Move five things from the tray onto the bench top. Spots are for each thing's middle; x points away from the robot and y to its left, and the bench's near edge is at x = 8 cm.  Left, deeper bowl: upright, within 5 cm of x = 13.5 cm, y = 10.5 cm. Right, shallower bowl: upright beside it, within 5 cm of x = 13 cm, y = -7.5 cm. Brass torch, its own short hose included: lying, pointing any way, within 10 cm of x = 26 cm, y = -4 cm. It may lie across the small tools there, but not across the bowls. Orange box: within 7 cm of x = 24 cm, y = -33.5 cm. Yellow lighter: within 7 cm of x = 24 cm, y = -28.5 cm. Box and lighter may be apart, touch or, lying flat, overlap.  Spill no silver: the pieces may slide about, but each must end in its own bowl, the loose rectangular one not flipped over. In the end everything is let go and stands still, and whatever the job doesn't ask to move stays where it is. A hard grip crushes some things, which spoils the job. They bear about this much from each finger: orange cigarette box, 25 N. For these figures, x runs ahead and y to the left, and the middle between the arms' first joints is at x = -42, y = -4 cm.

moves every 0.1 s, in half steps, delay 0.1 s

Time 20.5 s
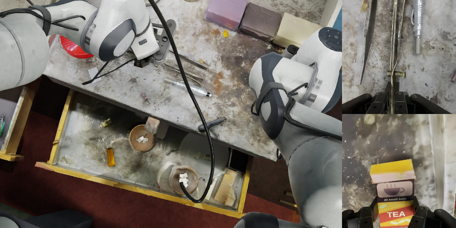C577 R577738313496599487587497451054e544611224 L483738349514599495468500405008e409610272

R504528516501496506500 L508514503
R502522514501498506500 L506508499
R500514512503498506500 L504506497
R497508510503498506500 L501506496
R495504509503498506500 L501506496
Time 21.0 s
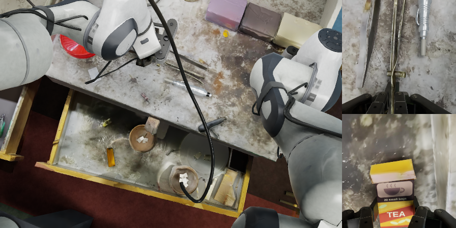C577 R578741314496599487588497452054e545613225 L484739350515599495468500405008e410612273

R495504509 L501506494
R493504509 L501506494
R493504509 L501508494
R493504509 L501508494
R495506507 L501508494
R497506506 L501508494
R497506505 L501508494
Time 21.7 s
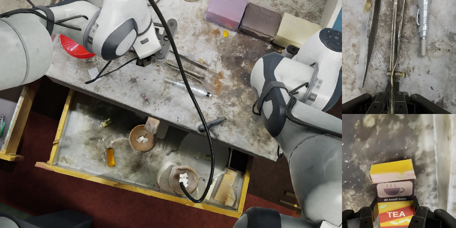C577 R578741314495599487588499453054e546613225 L484739350515599495468500405008e410612273

R497504505 L501506496
R495504505 L501504496
R495502505
R496502503
R496502503
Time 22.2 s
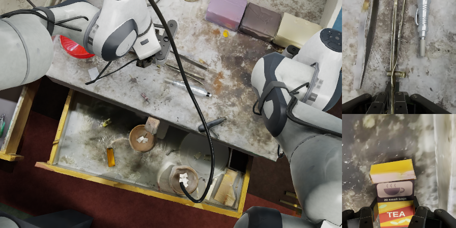C577 R578741315495599487589499453054e546614225 L484740350515599494469499405008e409612273

R496502503
R496502503
R496502503
R496502503
R496502503
hold
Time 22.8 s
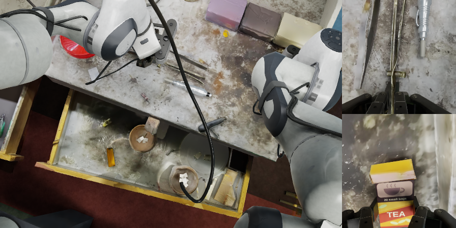C577 R578741315494599488588500453054e546614225 L484740350516598494469499405008e409612273

hold
hold
hold
hold
R500500498498500500512 L498502500500500500528
R500500498498500500512 L498500500500500500528
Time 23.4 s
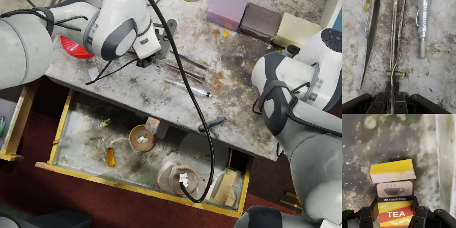C577 R577742315493599488588500453054e546614225 L484740349516598494469499405008e409612273

R500500498498500500511 L498500500500500500528
L498500500500502500514
R499500496
hold
hold
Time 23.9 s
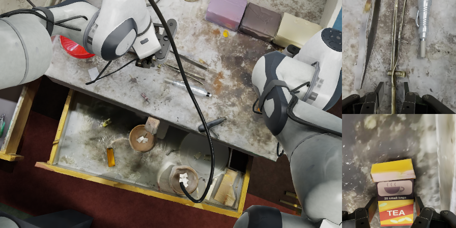C577 R577742315493599488588500453066e546614225 L484740350516598494469499405036e409612273

hold
hold
hold
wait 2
R500480500 L500478498
R500460500 L500456498
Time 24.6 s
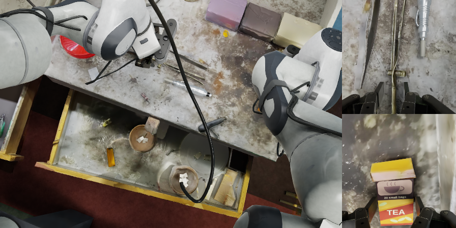C577 R577741315493599487588500453066e546614225 L484740350517598494469499405036e409612273

R488438487501500496500 L491446475501510496500
R474420471503498494500 L479438446503518492500
R466416460503498492500 L468444432503522492500
R460422431501498490500 L458462411507526491500
R463432406500500488500 L454480399509530489500
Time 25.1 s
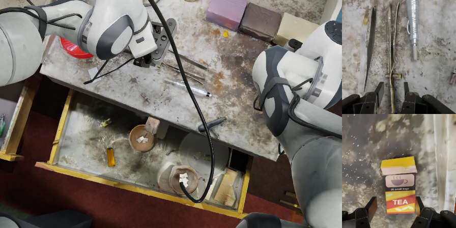C577 R575733316494599489589500454066e544609222 L485733347521598493460502408036e405608272

R469442393502502486500 L455492395509530489500
R497448389500502488500 L458496389509530491500
R521446388499502490500 L461496390511532490500
R542446391499502492500 L465494392511532492500
R552448396499500494500 L471492391513532492500
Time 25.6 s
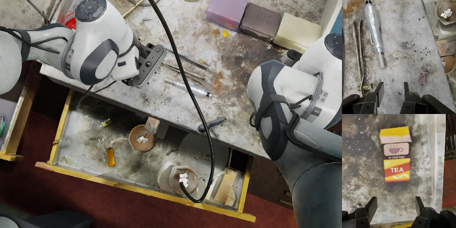C577 R572724303495599488589499454066e540596212 L482734331528596492443510419036e398599268

R554450396499498496500 L473490391513532494500
R552450396498498498500 L475488392515532494500
R546450395 L479490392516534496500
R540450394 L481492392518534496500
R533454399500498498500 L480494400516532498500
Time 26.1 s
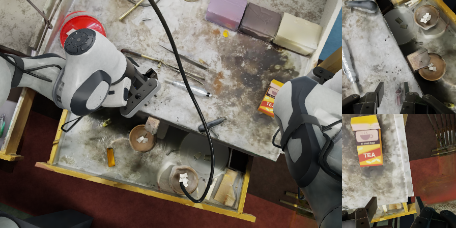C577 R583716289494599488588499453066e541589203 L482734314533594492427520434036e394595264

R527458403 L482500399518534498500
R524460410500498498500 L484506399520536497500
R518466423 L484506413518532498500
R513472434 L486516413518534498500
R510476442500498498500 L488524415520538495500
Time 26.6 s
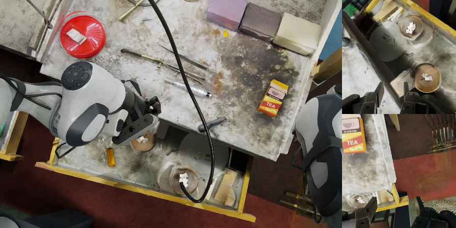C577 R590710277493599488588501452066e541584195 L485737297537593492416529453036e393593262

R505482451 L490522429518532496500
R501486460 L496536426517534494500
R496488468 L506550423517538492500
R492490473 L509550430513534492500
R492490473 L511562430513534490500
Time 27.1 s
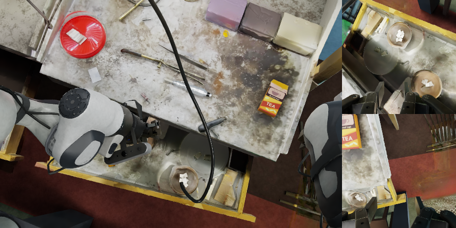C577 R592709273492599488588501452066e541583192 L485741285539592493410536476036e395594263

R492490473 L511570432513536488500
R492490473 L508566440513534490500
R493490475 L510574438513534490500
R493490475 L512578440515536490500
R493492477 L515574445515534490500
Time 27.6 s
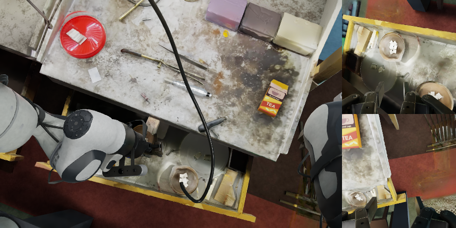C577 R592708273492599488588501453066e541583192 L487752275543590491410542498036e401604270

R495494478 L519580449513534488500
R497496480 L524584454513534488500
R498496482 L525584458513532488500
R498496484 L520566471509522491500
R500496486 L521560473507518493500
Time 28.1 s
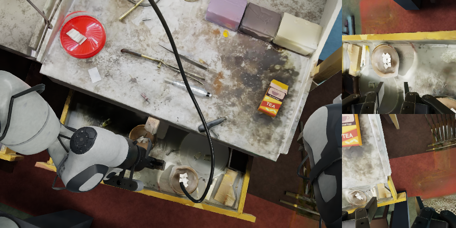C577 R591708271492599488588501453066e540582191 L490766267546588489414547519036e410616275

R503496490 L521550479507516493500
R503498494 L520542481507514495500
L516538482507512495500
L514532482505510495500
R503504504 L510524484503508495500
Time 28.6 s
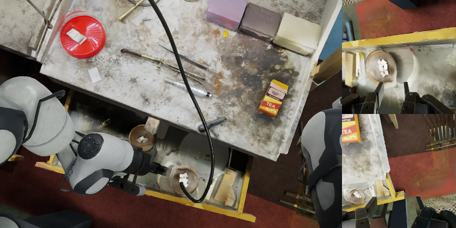C577 R591707269493599488589500454066e539581189 L493775264547588488417548528036e415626278

R503504506 L508520487503506495500
R503502504 L507518489502504498500
R503502504 L509518489
R503502504 L511520488
R503502504 L511518488
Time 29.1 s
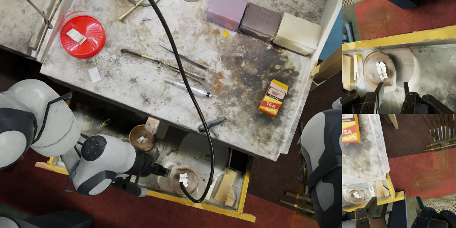C577 R591707269494599488589500454066e539581189 L494778263547587488418549529036e417630278

R503502504 L506514487
R503502504 L502510488
R503502504 L499506490
R503502504 L499504490
R501502504 L499502490
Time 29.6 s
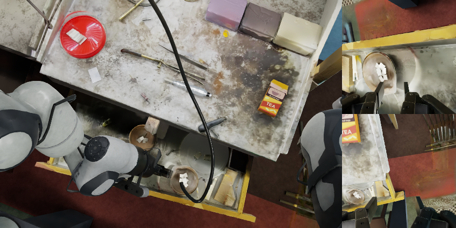C577 R591707269494599488589500454066e539581189 L495780263547587488418549530036e419632278

R501502504 L499502490
R501502504 L499502490
R501502504 L499502490
R501502504 L499502490
R501502504 L498502488
R501502504 L499502490
R501502504 L499500490
R501502504 L499498494
R501502504 L499498494
R503502504 L499498496
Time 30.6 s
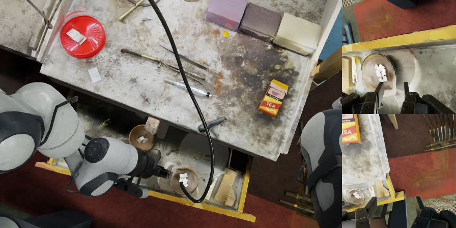C577 R591707270494599488589500453066e539581189 L495780262547587488418549531036e419632277

R502502502 L499498496
R502502502 L499498496
R502502502 L499498496
R502502502 L499498496
R502502502 L499498496
R502502502 L499498496
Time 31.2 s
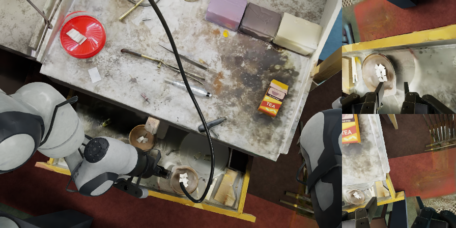C577 R591707270494599488588500453066e539581189 L495780262548587488419549531036e419632277

R502502502 L499498496
L499498496
hold
hold
hold
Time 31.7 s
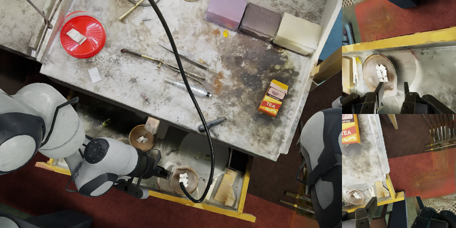C577 R591707270494599488588500453066e539581189 L496780262548587488418549530036e420632277

hold
L508512497
L517526494
L529544492
L540560495
L540560499
L537554503
L525538507
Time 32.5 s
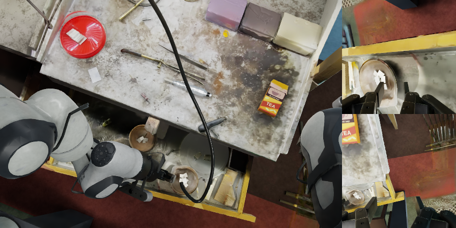C577 R591707270494599488588500453066e539581190 L499786259547587487418549531036e424637276

L517524510
L512512513502498500464
L508506511502498500464
L508504511502500500467
L507504509502500500484
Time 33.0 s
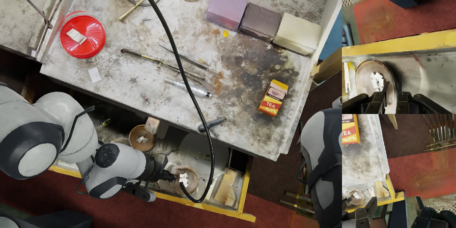C577 R591707270494599488588500453066e539581190 L501790259548587487419549531012e425641276

L507504507502500500492
L507504507502500500492
L507504507502500500492
L507504507
L507504507
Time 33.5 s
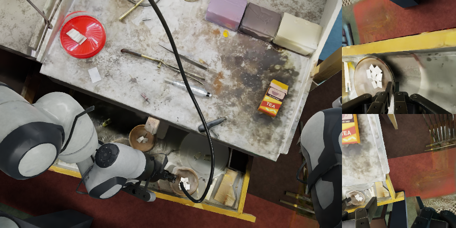C577 R591707270494599488588500453066e539581190 L501790260548587488419549531008e426641276

L507504507
L505506505
L503484504
L500462502
L501420510498494502493
L504378516498490502493
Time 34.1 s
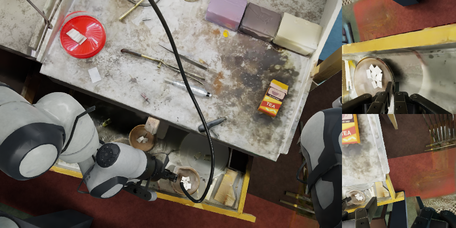C577 R591707270494599488588500453066e539581190 L502789260549587488419550531008e425640275

L499340524495484505492
L485318526493480507492
L470358516493486509492
L454362516493486511493
L446364519493486511493
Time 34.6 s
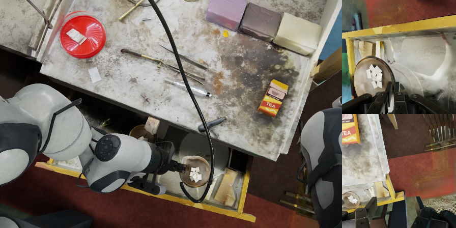C577 R591707270494599488588500453066e539581190 L508767267552585492418552523008e421623273

L445354528491484511493
L441344540493484511493
L434352564495484511493
L426364581497486510493
L427402585497488510493
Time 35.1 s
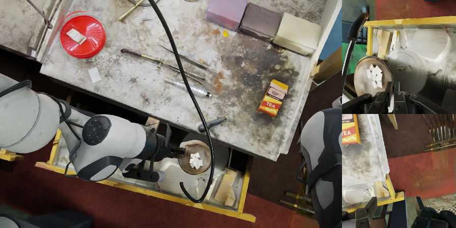C577 R591707270494599488588500453066e539581190 L506743276552585494416552512008e406605270

L433432584497492510493
L442456579497494508493
L460474550499498506493
L474478558
L483482565
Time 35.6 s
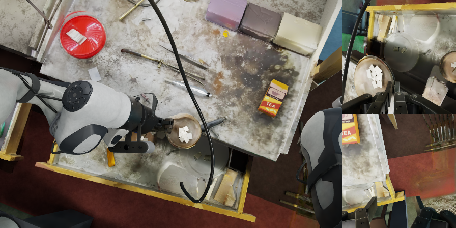C577 R591707270494599488588500453066e539581190 L497732293550586496414550505008e389599269

L486484573501504504493
L488496576500506502493
L491506568498508500493
L493514555498508500493
L499514538498508498493
